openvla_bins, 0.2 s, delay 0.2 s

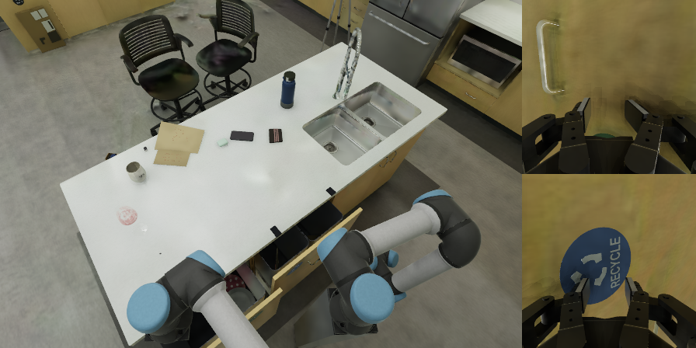R 425 352 1523, -62 -14 77, 35 83 43, 40. L -91 732 1277, -53 -20 82, -35 -84 -43, 40. Camera 1338, 0 -55 -84

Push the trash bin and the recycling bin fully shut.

122 122 132 128 128 128 121 123 122 132 128 128 128 121
